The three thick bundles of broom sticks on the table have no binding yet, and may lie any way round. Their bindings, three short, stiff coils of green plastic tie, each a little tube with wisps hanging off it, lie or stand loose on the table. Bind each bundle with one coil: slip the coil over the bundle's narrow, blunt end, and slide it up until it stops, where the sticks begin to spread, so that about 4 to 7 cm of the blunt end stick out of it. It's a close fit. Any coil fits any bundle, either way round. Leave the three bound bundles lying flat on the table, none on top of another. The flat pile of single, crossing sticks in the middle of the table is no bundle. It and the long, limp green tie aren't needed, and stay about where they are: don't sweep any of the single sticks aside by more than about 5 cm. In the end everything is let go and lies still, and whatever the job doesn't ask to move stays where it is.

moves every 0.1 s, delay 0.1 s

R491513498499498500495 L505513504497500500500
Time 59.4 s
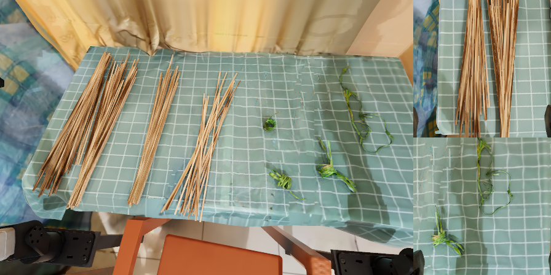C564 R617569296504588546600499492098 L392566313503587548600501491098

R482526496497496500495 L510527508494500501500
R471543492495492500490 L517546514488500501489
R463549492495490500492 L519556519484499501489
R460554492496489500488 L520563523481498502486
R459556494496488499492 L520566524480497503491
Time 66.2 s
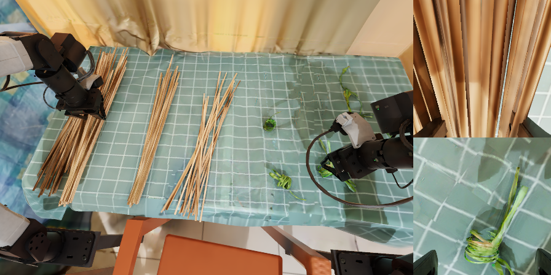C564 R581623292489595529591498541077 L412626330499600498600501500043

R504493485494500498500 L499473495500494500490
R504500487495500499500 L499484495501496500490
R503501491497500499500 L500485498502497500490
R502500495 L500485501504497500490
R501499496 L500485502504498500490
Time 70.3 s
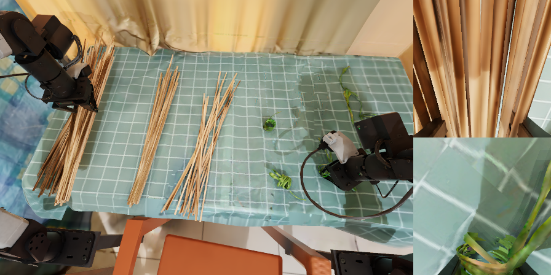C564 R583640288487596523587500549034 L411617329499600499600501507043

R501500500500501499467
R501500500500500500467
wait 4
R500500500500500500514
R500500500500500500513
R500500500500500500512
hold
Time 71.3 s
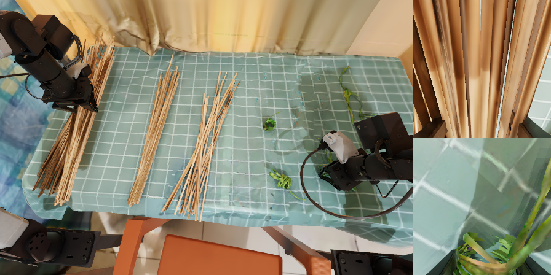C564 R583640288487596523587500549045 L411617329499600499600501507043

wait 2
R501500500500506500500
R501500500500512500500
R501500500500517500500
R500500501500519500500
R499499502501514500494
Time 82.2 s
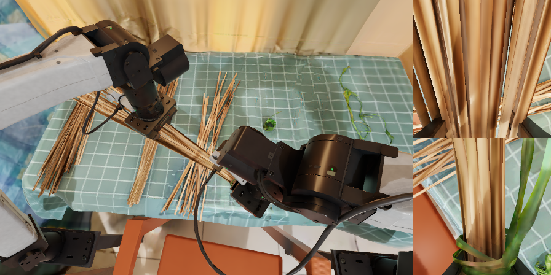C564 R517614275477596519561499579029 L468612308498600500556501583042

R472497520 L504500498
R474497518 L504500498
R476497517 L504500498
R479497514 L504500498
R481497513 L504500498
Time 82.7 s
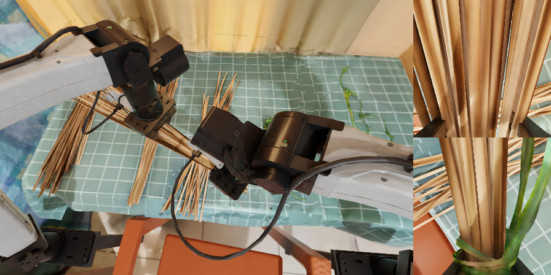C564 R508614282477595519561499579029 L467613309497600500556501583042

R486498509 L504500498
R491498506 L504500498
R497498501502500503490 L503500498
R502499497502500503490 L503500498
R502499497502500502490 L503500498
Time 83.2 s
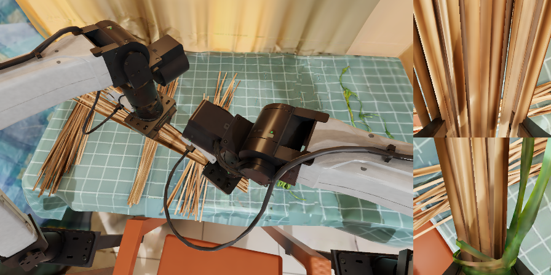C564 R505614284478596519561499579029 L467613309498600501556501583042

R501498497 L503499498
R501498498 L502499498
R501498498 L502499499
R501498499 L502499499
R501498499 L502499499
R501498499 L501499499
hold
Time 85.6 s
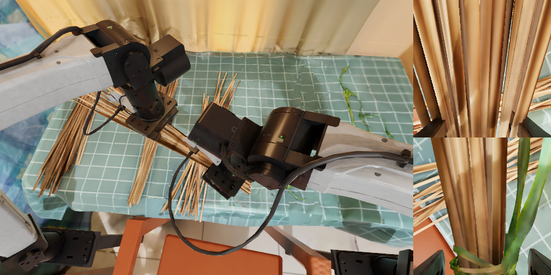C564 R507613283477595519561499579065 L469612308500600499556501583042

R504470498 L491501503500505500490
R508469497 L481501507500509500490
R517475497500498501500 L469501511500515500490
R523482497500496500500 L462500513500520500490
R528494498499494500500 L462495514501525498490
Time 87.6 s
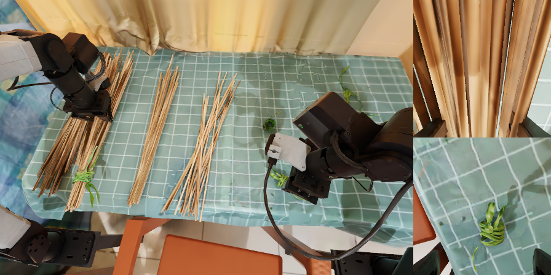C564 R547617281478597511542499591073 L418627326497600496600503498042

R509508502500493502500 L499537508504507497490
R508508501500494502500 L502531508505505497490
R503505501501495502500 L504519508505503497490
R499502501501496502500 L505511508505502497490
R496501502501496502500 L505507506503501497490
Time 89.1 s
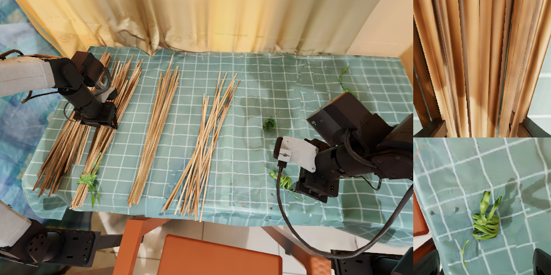C564 R550619281475596510535500594073 L416639328498600500599502489042

L501500498
L501500498
L501500498
L500500498
L500500498
L500500498
L500500498499500500540
L499500498499500500540
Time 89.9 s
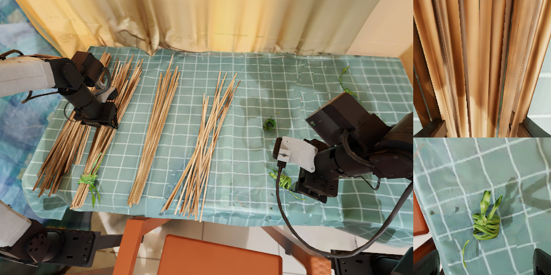C564 R550619281475596509535500594073 L416639328499600500599501489044

L499500498499500500540
L499500500500500500513
L500500501501500500508
hold
hold
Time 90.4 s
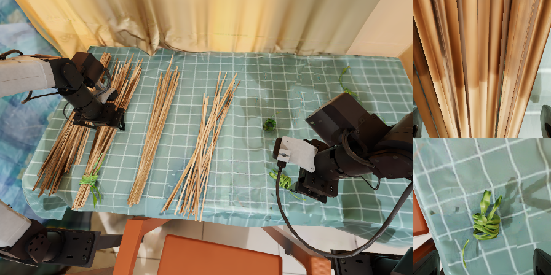C564 R550619281475596509535500594073 L417639327499600498599501489091

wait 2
L500486502
L500471502
L492452505505500500500
L485436511510500499500
L467438517515500499500
L452449520517500499500
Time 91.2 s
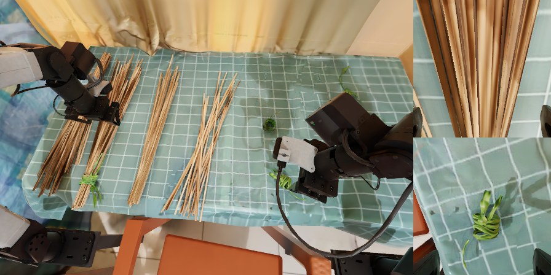C564 R550619281475596509535500594073 L414629329500600502599501489091

L447469520515501499507
L449482522515502500507
L460489521514504499500
L468490521513505499500
L482488517511505499500
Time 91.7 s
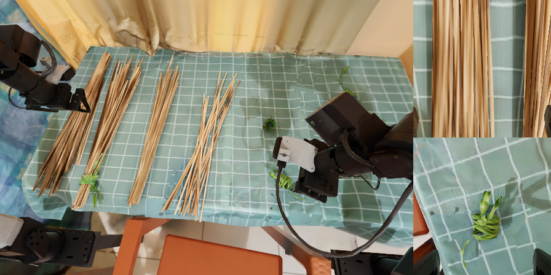C564 R550619281475596509535500594073 L393622334500599515600501493098

L493488513509504500500
L500488510507503500500
L502489508506502500500
L502489506505502499500
L502489506505501499500
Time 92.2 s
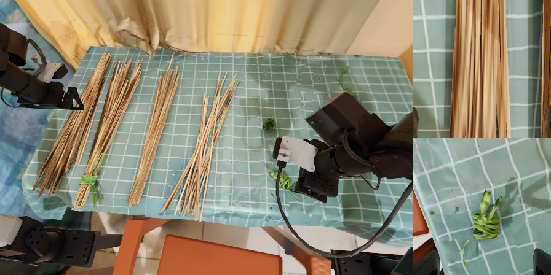C564 R550619281475596509535500594073 L389622337501598520600501490098

L502490505505501500500
L501491504504500500500
L500495503
hold
hold
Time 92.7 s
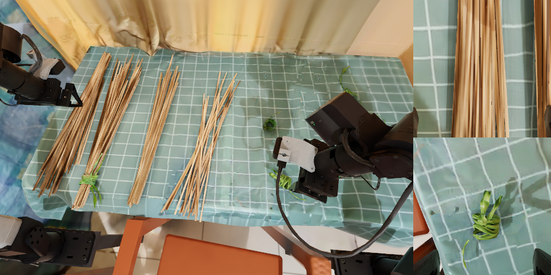C564 R550619281475596509535500594073 L390619338501597524599501490098

hold
R501512500500503500500 L500513501
R501524501500506500500 L500525501
R501539500500507500500 L500538500
R501547500500507499500 L500546500
R499543503501505501500 L499546503
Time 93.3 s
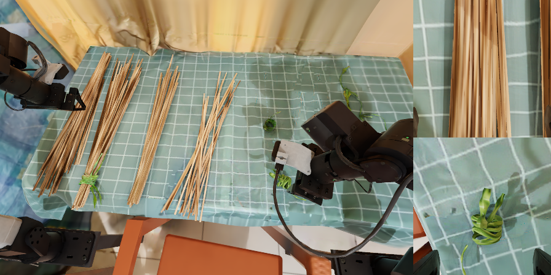C564 R552626281477597509539501592073 L390624337501597525599501490098

R497536506503503502500 L499543504
R495528506504502503500 L499534505
R496523506503502503500 L499528505
R497515504503502502500 L499520504
R498509503 L499515501
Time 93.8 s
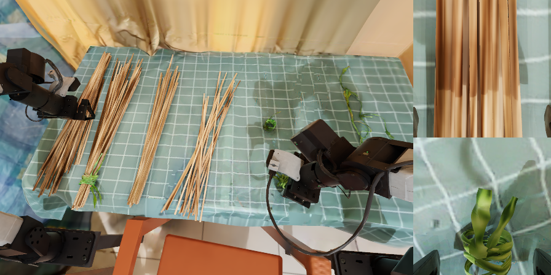C564 R552639281477597510541501591073 L390636338501597525599501490098

R499505501 L500511499
R500505499 L500510497
R501505498 L500511496
R502505497 L500511496497500500500
R502505497 L500510496497500500500
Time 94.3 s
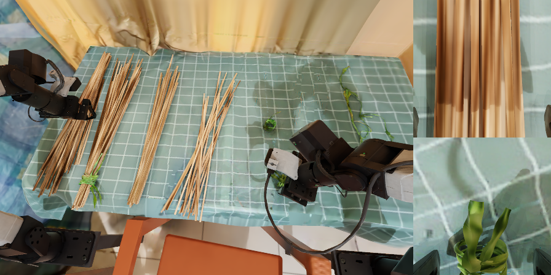C564 R551640282476596512542499591073 L390637339501596526599502490098

R501503498 L500507496
L500503498
hold
hold
hold
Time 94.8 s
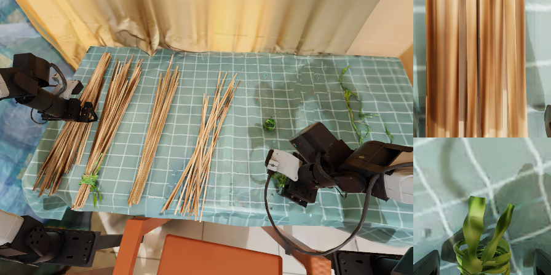C564 R551641282476596512543499590073 L390640338501597524599501490098

hold
R500500499499499500460 L500499500500500500460
R500500499499499500460 L500499500500500500460
R500500499500499500460 L500500500500500500460
R500500499500499500466 L500500500500500500460
R500500499500500500471 L500499500500500500460
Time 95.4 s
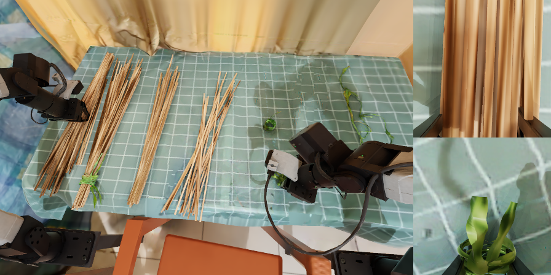C564 R551641282477597512543499590029 L390640338501597524599501490050

R500500499500500500472 L500499500500500500460
R500500499500500500472 L500499500500500500460
L500500500500500500460
hold
hold
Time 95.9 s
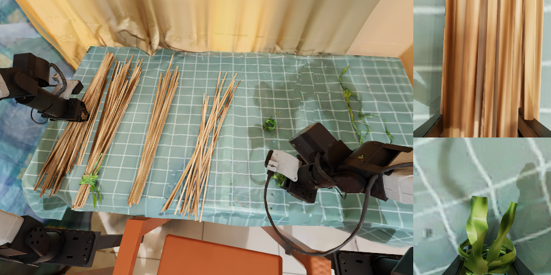C564 R551641282477597512542499591029 L390640338501597524599501490048

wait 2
R500492500 L500485500
R500484500 L499471500
R500474501500498500490 L511454494500504500490
R499465504501496501490 L522440489501508500490
R498458510502492502490 L539437481503515500490
R500457513501489502490 L549441475503520500490
R504460519500484502490 L552453470501523500490
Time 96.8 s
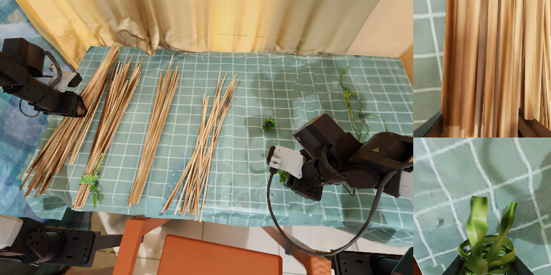C564 R551632283476597511538499592029 L398626334503597523598501480048

R508464526499482502490 L551462468500524499490
R509473531498479502490 L549469469500524499490
R509482532497476501490 L549472470501524499490
R509487532497474501490 L550477471502524499490
R508487533498474502490 L550481471502524498490
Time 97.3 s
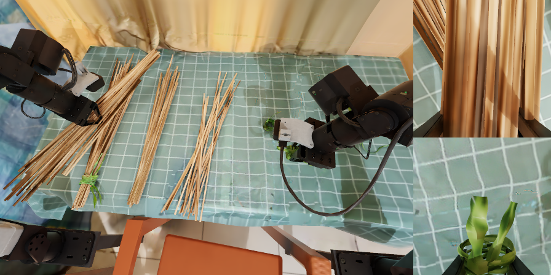C564 R553621297472596508520498598029 L419616322510598519586501449048

R508486534498474503490 L550485471502524498490
R508486534498474503490 L549489470502524498490
R508487531498475503490 L550491469502523498490
R508489527497476503490 L551492468502523498490
R505490523496479502490 L551492469502522498490
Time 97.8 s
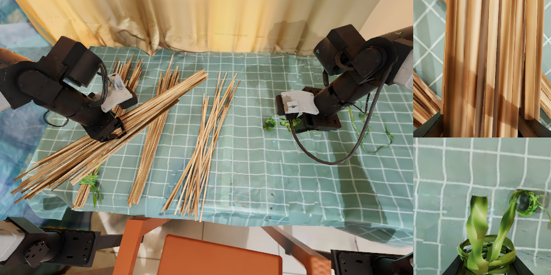C564 R555616315470595501493497600029 L441613310516598515564501423048

R503490521495481502490 L551492470501522498490
R496491514495484502490 L548492474501519498490
R491493507495486502490 L547492478501517498490
R487496496494489502490 L542492483502514497490
R485497491494492501490 L537491486502511497490
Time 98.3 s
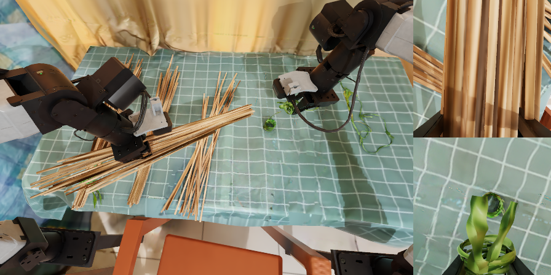C564 R554613326469595495474496596029 L461614297519598509539501408048

R483499487494495501490 L524491493501506497490
R483499488495497501490 L515490500502502497490
R489500491496499501490 L507491504501500497490
R495500495496500501490 L505491504501499497490
R499500497496501501490 L504491505501499497490
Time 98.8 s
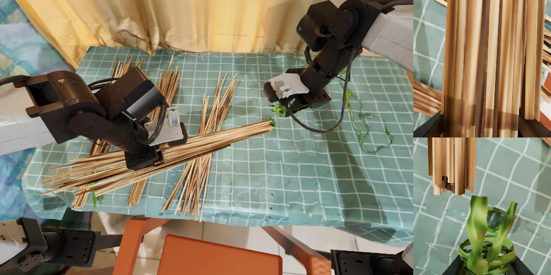C564 R548612323470595492467498594029 L468614293520598507530501405048

R500500498496501501490 L505491504501499497490
R499500498496501502490 L504493503
R499500498497501502490 L502495502
R500500498497501501490 L500498501
hold
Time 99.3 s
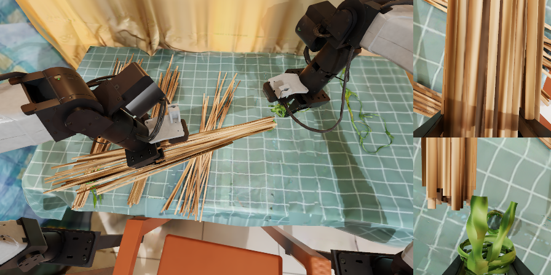C564 R548613323469595490467499594029 L469612294522597508530501405048

hold
hold
hold
hold
hold
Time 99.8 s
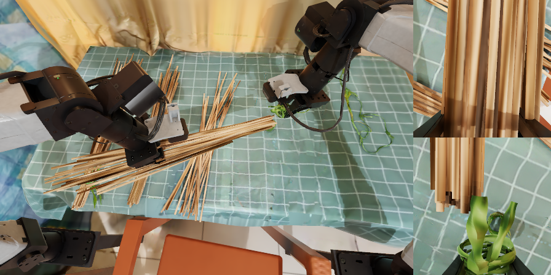C564 R548613322469594488467501594029 L469612294522597508531501405048

R501501495500501500490
R501501490500502500490
R502502485
R502496485503503501490
R497488492506502502490
R492485497507501503490
R488488500506500503490
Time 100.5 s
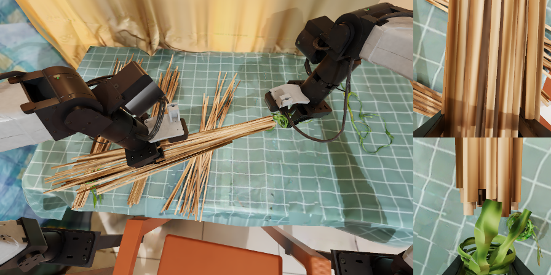C564 R550616317471594484471507595029 L469612294522597508531501405048

R489491498505500502490
R492492498504500501490
R495492499504500501490
R497491499504500501490
R498491500504499501490
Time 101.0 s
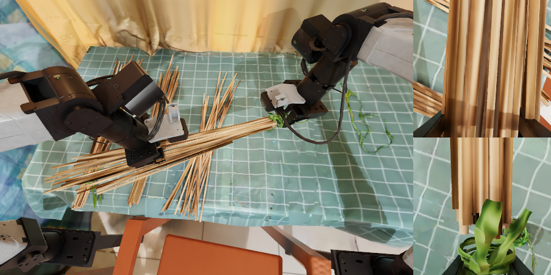C564 R547615317470594486471505596029 L469612294522597508531501405048

R498491500504499501490
R498491500504499501490
R498492500504499501490
R499494500503499501490
R500497500
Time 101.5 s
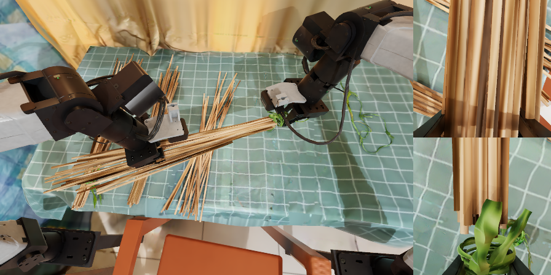C564 R546613317469594489471502596029 L469612294522597508531501405048

hold
R501503500
R501503500
R501502500
hold
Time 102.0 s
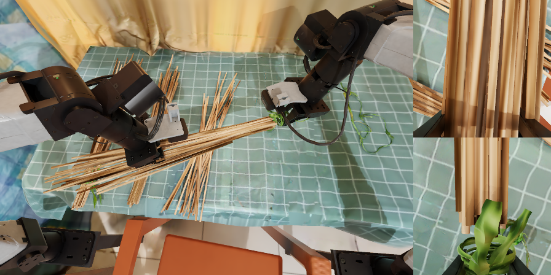C564 R546613317468594489471501596029 L469612294523597508531501405048

hold
R499501498
R498500496
R494500495
R491499495
R489498497
R490497497
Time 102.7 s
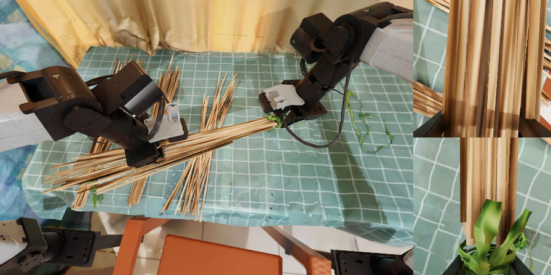C564 R544614315469594488469502595029 L469612294523597508531501405048

R491497498
R491497498
R488497498
R484497497
R485496498 L502500501
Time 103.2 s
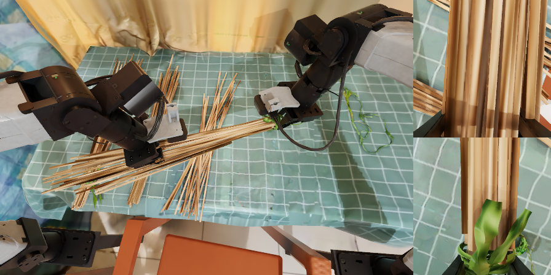C564 R543614314471595489470502595029 L468611294522597508531500405047

R486496498 L503500502
R487496499501500504490 L504500502
R487496499501500504490 L504500502
R488495499501500504490 L504500502
R488495499500500504490 L504500503
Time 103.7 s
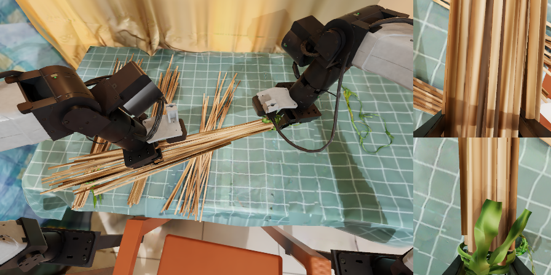C564 R542614314472595490471502596029 L468611294521597507532500405047

R488496498500499504490 L503500503
R493496498500500503490 L504500503
R501497501 L502501501
R504498502 L502501501
R504498502
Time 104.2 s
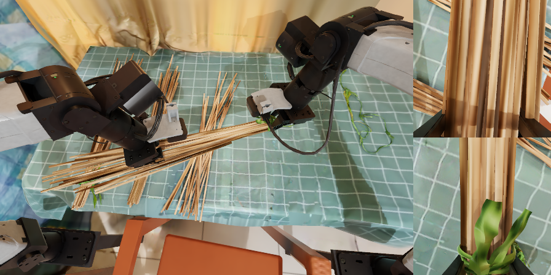C564 R538613313468594490470500595029 L468611294522597508531501405047

R504499502
R504499501
R503499500
R502500500
hold
L498501499
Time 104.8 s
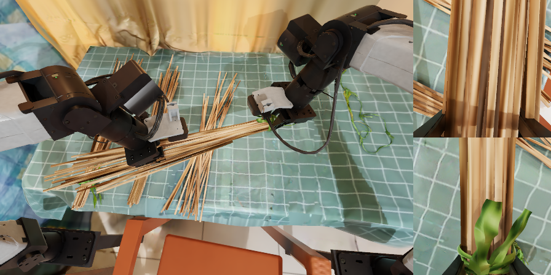C564 R538613314468594490471500596029 L469611295523597509531501405047

L498500499
L498500498
L498501498
R492501497 L498501498
R484501494 L498501499
R474501492 L498500499
R463501489 L498500499
R456502487 L498500499
R452504486497499503490
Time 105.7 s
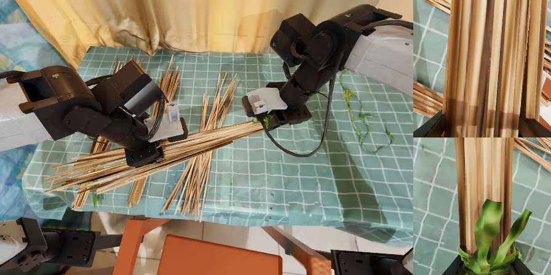C564 R535612313471596493472499596029 L469612294523597508532500405047

R454506486497499504490
R456507487496499504490 L502499502
R461507489496499504490 L503499503
R464506490497499504490 L503499503
R472507492497499505490 L503499503
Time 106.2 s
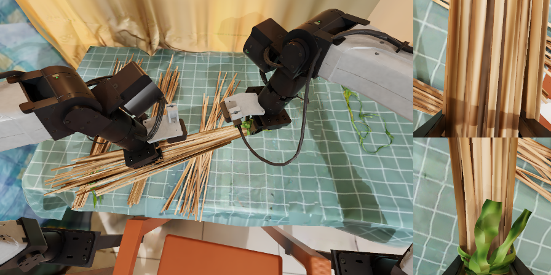C564 R524611310473596493472499596029 L468612294521597507532500405047

R477507493497499505490 L503499502
R485507496497498505490 L502499503
R492507498497498504490 L502499502
R493507498497498504490 L502499502
R494508498497498503490 L502499501
